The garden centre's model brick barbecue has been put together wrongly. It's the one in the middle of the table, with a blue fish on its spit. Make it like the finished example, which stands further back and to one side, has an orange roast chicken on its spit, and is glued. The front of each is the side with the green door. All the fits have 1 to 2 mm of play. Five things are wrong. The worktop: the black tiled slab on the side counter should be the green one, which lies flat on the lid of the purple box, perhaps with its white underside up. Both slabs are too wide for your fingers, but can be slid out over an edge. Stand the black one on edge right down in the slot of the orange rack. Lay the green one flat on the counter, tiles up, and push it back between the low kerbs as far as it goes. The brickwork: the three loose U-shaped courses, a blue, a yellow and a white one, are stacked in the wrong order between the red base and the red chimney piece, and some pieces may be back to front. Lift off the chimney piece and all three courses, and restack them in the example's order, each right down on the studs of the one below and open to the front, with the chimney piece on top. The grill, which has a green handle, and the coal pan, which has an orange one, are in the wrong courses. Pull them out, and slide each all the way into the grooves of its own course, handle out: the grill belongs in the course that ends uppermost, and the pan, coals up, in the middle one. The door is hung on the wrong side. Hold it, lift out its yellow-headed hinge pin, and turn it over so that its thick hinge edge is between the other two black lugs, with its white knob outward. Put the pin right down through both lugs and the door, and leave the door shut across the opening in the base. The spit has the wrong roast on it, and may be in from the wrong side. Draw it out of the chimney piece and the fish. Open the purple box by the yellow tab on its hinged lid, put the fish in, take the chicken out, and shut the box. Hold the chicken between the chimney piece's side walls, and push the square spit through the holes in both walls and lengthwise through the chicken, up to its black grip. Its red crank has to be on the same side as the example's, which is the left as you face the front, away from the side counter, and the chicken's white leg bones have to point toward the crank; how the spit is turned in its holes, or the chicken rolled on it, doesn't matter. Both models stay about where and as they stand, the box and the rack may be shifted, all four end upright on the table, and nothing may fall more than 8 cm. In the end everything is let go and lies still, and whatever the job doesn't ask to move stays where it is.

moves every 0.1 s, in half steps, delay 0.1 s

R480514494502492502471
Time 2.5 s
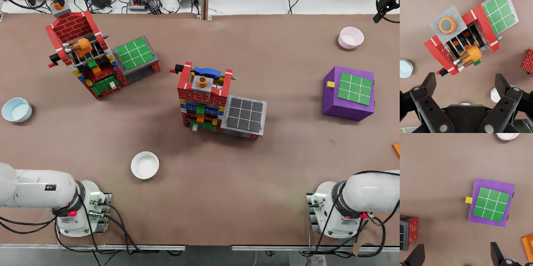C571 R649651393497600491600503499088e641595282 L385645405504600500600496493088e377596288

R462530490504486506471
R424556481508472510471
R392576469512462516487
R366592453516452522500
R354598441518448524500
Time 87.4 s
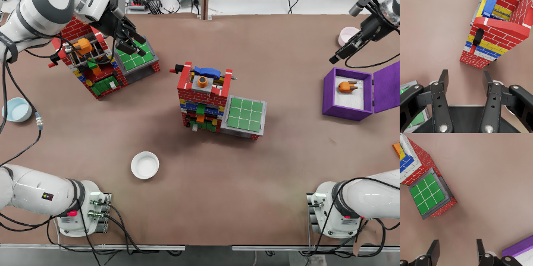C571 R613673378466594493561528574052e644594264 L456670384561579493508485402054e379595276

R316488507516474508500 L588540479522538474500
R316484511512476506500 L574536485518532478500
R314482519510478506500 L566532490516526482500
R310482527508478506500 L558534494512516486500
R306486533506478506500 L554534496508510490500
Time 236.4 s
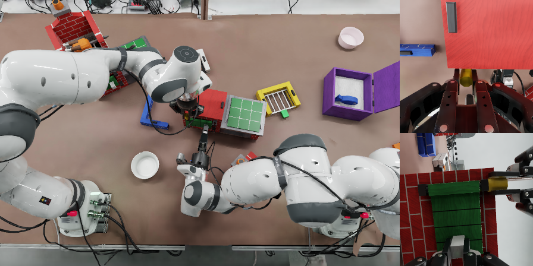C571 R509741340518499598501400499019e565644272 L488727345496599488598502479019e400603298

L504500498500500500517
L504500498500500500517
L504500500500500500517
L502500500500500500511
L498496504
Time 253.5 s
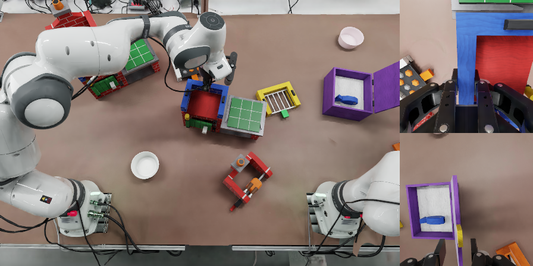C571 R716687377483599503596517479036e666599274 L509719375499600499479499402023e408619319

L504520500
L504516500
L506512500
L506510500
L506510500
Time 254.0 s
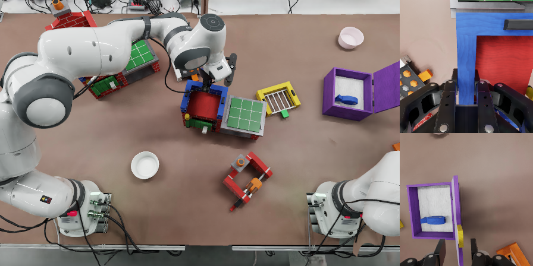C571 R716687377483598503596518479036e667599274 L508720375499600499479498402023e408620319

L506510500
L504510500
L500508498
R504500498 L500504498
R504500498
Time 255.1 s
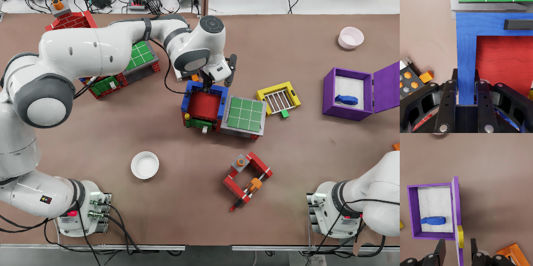C571 R716687378483598504596517479036e667599274 L509722376500600500478500402027e408620319

R492562498 L498500496500500500518
R492558498 L492498496
R494550498 L492496498
R494538498 L492496498
R496528498 L492496498
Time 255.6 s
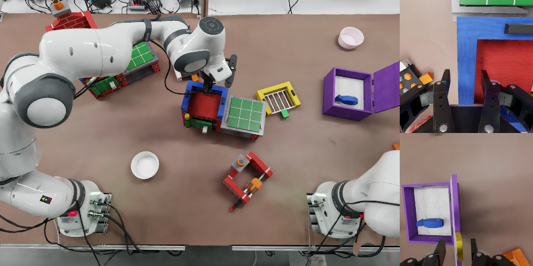C571 R714696378483598504596517480036e667599275 L510722375501600500479500402048e408620319

R486518502496502492500 L492496498
R474510504496502486500 L494496500
R456502506494502478500 L494476500
R446498502490504470500 L494454500
R430504498484506456500 L496436500
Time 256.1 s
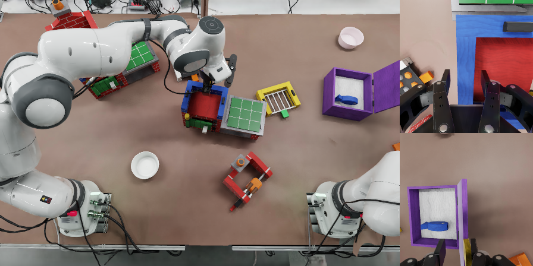C571 R708695381486599505597515482036e666598274 L509721375500600500479500402048e408619319

R414516501480506446500 L500424500
R390532507480506440500 L504430500496502496500
R374544511482506438500 L506440500494502494500
R374564509484504436500 L502458502492502490500
R382580507482504434500 L500472504492502486500
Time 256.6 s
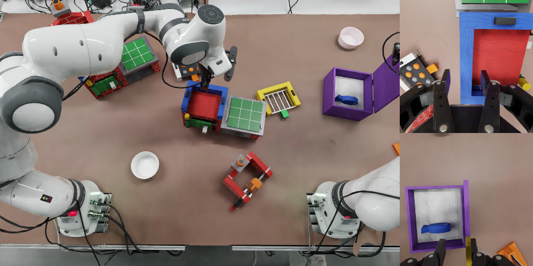C571 R687692386519598498596481481036e656596273 L508709376500600503479503402048e405615315

R400604505480506432500 L488482512490504476500
R412618505478506430500 L478488516490506464500
R428634505475508426500 L458490532492506448500
R440644504475508424500 L440488544494504436500
R462644506477508424500 L430490562499500428500
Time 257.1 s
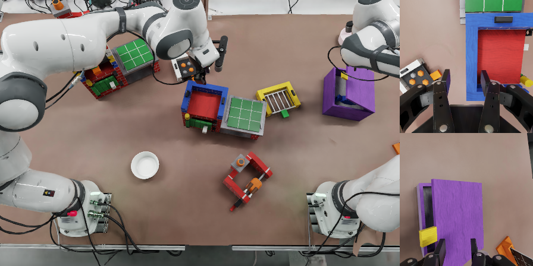C571 R661707389551586493584448483036e639597286 L505705380520598497477502403048e397611314

R478638510479508424500 L429492577505496424500
R498622510482506432500 L449502590514488430500
R512606508484506440500 L475508598520482436500
R522584504486506452500 L519518610526470452500
R528568498490508460500 L559526618528462460500e511564586
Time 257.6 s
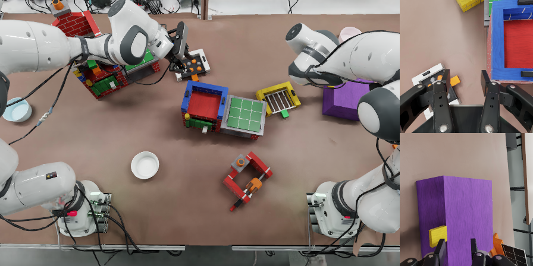C571 R651729391577562486561422489036e611610307 L492706395558582506485518403048e380608314

R528556494492508466500 L575546625520458476500
R528552488492508468500 L571570632512456490500
R500500500500500500500 L500500500500500500500
R500500500500500500500 L500500500500500500500
R504498500 L486480486
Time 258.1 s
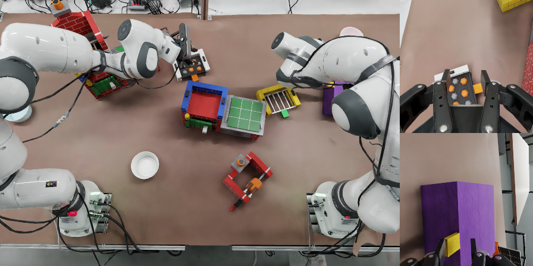C571 R647733395583555488554417490036e604618312 L499714409562574526505529405048e386615322

R510502490 L476486494
R518510480494502498500 L482494498
R524516476494502496500 L494496498
R524518474494502496500 L500494500
R522514480494502496500 L502492502
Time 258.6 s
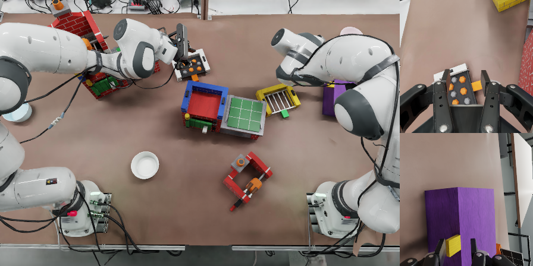C571 R646732396582556489555417489036e604617312 L496714408561575525504530405048e384613321

R516510488 L500492502
R510504500 L500494504
R504502506 L502494504
R502500508 L502496504
R500500508 L502498504
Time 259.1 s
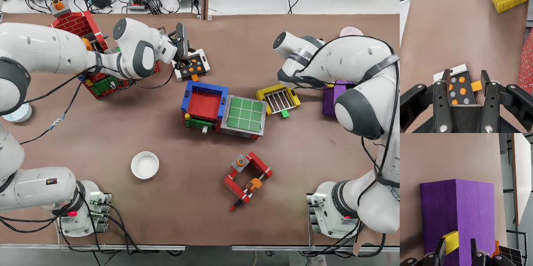C571 R649734393582555486555417490036e605617312 L496713408562575525504529404048e384613320

R500500508 L502500504
R500500508 L502500504
R500500506 L502500504
R498500506 L504500504
R498500506 L504500502
R498500506
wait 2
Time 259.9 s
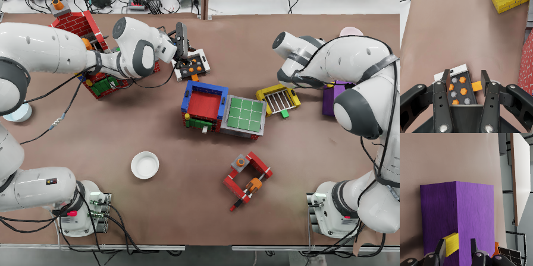C571 R649734394583555487554416491036e604618312 L496712408562575525504529404048e384613320

hold
hold
hold
R486490500500502500512 L498516514500496504500
R472480502500502500512 L494528526502494508500
R464476502500502500512 L490552548504488516500
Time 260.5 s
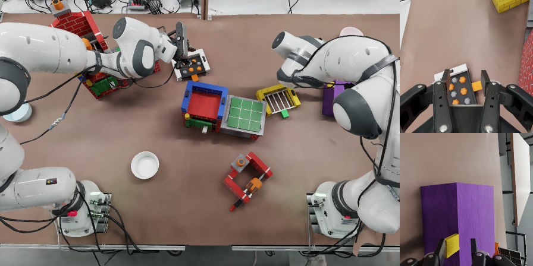C571 R648733395583555488554416490047e604618312 L495713409561575526504529404048e386613320

R458474498 L488568566504482522500
R458482492502506504500 L491578578504478526500
R460490486502510506500 L495580584502478528500
R450504482510524516500 L501576580498480524500
R436514480516534526500 L505570578496480522500
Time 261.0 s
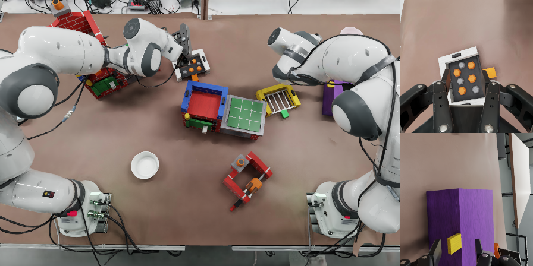C571 R643731397582556489555417489048e603618312 L491725419547582531510530405048e397617321

R410524483528550538500 L508562570490482518500
R390532485536562546500 L508554566484482516500
R374536489542570554500 L498554570478480514500
R368538491546574558500 L487556578472478514500
R364536491548576562500 L475556580472480514500
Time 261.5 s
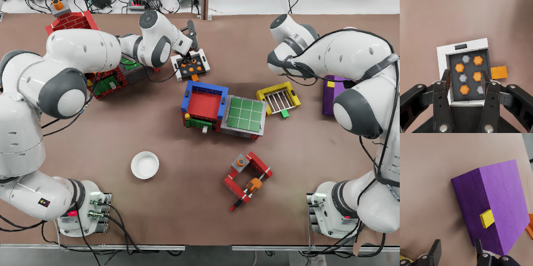C571 R627737397561576479564437456048e605618312 L492736428536590525518519404048e407626326

R364530487548578562500 L471556580476482514500
R374524477544572558500 L471550572482484512500
R384520469538566554500 L472544564486486512500
R402514463530556548500 L474536554488488510500
R414508463526550542500 L476530548492490510500
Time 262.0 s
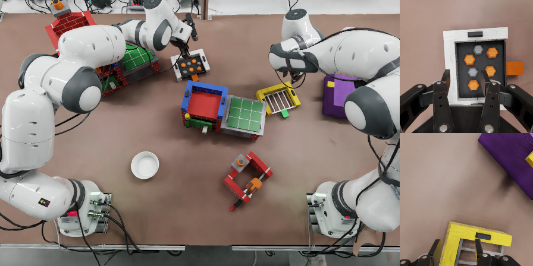C571 R604746401524596488553476418048e609614311 L487743437530595511525503403048e410639334

R432502464520540534500 L478524542494492510500
R444498466516534528500 L478520536496492510500
R456494466510528524500 L480518530498494508500
R462492468508524522500 L480516528500494508500
R470490470506520518500 L482514524502494508500
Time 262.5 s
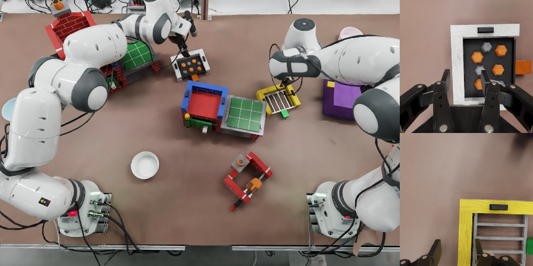C571 R595749400508600498539495408048e611611308 L485746441528596506527498404048e410646337

R474488472504518516500 L484512520502494508500
R478486472502514512500 L486510516502494508500
R482484472500512512500 L486508514502494508500
R484484472500510510500 L486508514504496508500
R484484472500510510500 L486508514504496508500
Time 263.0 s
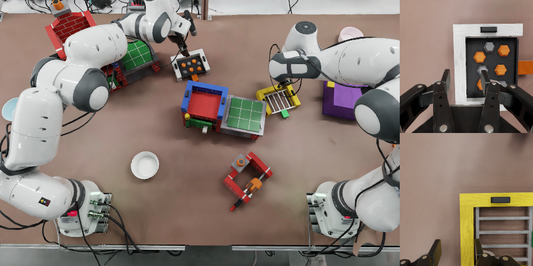C571 R593750400504600500535498406048e611611307 L485747442528596505528497404048e410648338

R484484472500508510500 L486508512504496508500
R488484474498506508500 L490506510502498506500
R494486480498504506500 L494504506
R498492490
hold
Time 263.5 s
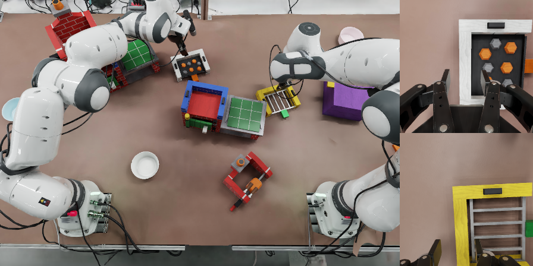C571 R591747397500600500531500405048e613609305 L483748444525597507529499404048e410649338

hold
R500506504
R498506504
R500506504
R500506506
R500506506
R500506506
R500506506
R500506506
R500504506
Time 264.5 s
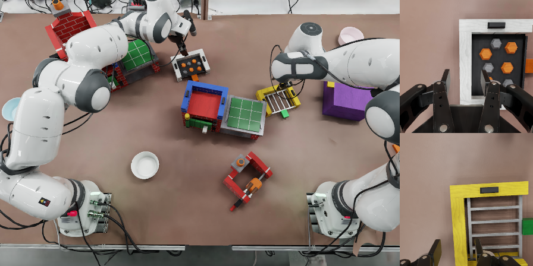C571 R591747396500600499531499405048e614608305 L483748444525597507529500404048e411649338

R500504506
R498500506
R498500504
hold
hold
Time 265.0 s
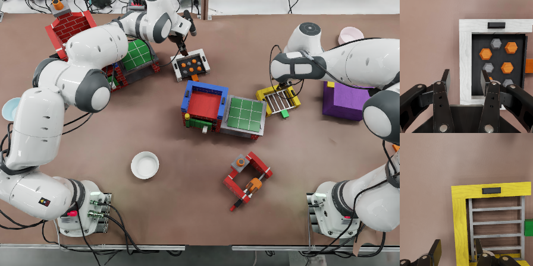C571 R591748397500600499531499405048e613609305 L483748444525597507529500404048e411649338

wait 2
R502516498 L504516500
R502532500 L508528502
R502536500 L508534502
R502540504 L512538506
R500536508 L514536510
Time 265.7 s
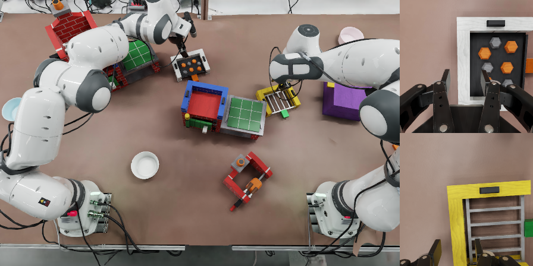C571 R591751395500600497530498405048e612610307 L483750443524597506529499404048e411650339

R500532510 L514532514
R500524510506498500500 L512526514
R500522510506498502500 L512524516
R500520510506496502500 L512522516
R500518510504496502500 L512522516
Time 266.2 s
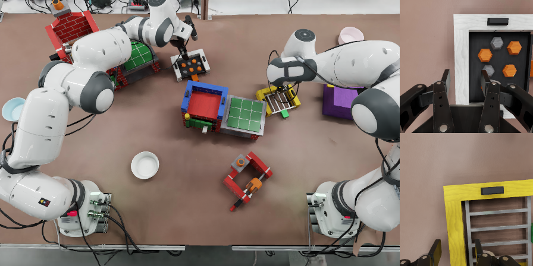C571 R591756395501600498529497404048e610613309 L484755443524597505529498404048e412654339

R502516508 L512522514
R500516510 L510520514
R500512510506496502500 L510516514
R500508510506496502500 L508512514506498500500
R500504508506496502500 L508508514506498500500
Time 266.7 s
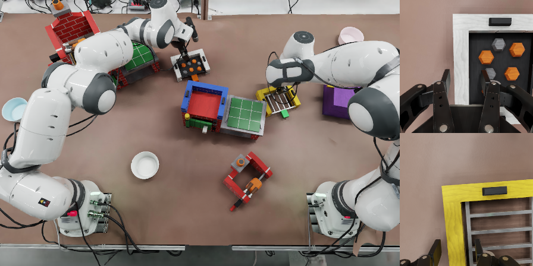C571 R591759396501600497529497404048e609614310 L485757443524597505529498404048e412656340

R500502508 L506506514506498500500
R500502508 L506506514
R500502506 L504506514
R502502504 L504508512
L504508508
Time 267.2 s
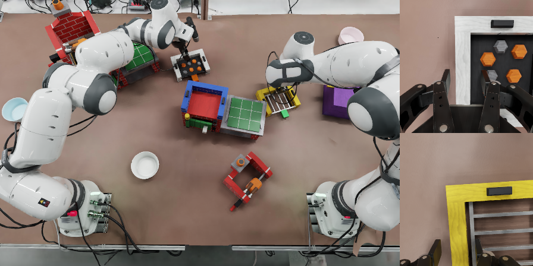C571 R591759397500600499531499405048e609614311 L485757444524597507530500404048e413657340

R502502496 L502504506
R502500494
R502500494
R500498496
R500498496
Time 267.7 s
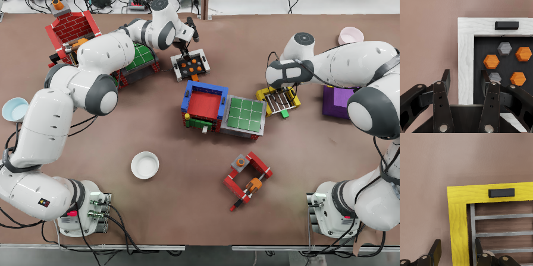C571 R591760397500600500531500405048e609614311 L486758445524597508530501405048e413658340

R500496498
R500496498
R500496498
R500496498
R500496498
R500496498
R500496498500500500460
R500496498500500500460
R500496498500500500460
R500496498500500500468
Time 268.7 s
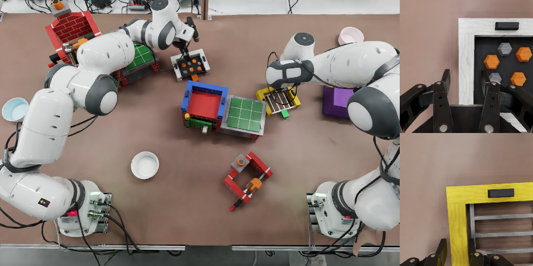C571 R591760397500600500531500405028e609614311 L486758445524597508530501405048e413658340

R500496498500500500478
R500496498500500500478
R500496498500500500478
hold
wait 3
R498476500
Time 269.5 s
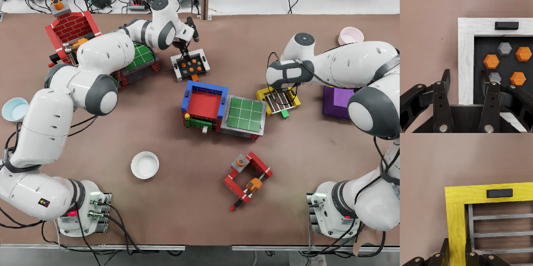C571 R591760396500600500531500405023e610614311 L486758445524597508530500405048e413658340

R498454502
R498438502
R504430500
R510438496496496496490
R514448494496494494490
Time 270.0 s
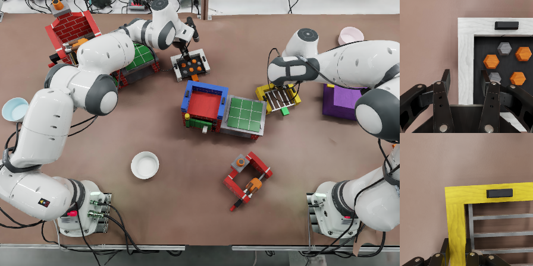C571 R590751397498600501532502405023e612610307 L486758445524597508530500405048e413658340

R522448494496478494490
R530444494498464494490
R524416494498450494490
R516388494498442494490
R478362494498460496490
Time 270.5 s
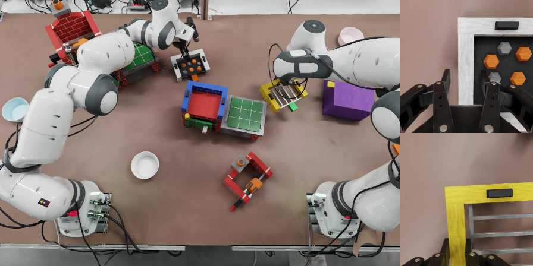C571 R591742396499600501549501413023e617606302 L486758445524597508530500405048e413658340

R444346494498480496490
R406350497498508496490
R378362499498528494490
R360384497500544492490
R354402497500552488490
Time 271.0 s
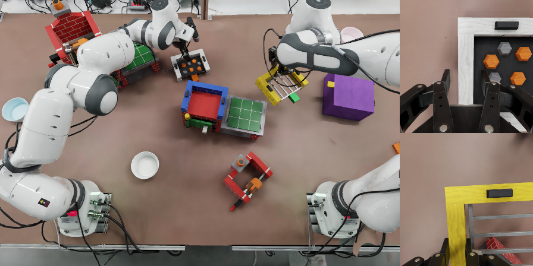C571 R576716393495600499553502415023e623600292 L486758445524597508530500405048e413658340

R352420493500556488490
R350428491500556488490
R348440491500556488490
R344452491500558486490
R344464493500556486490
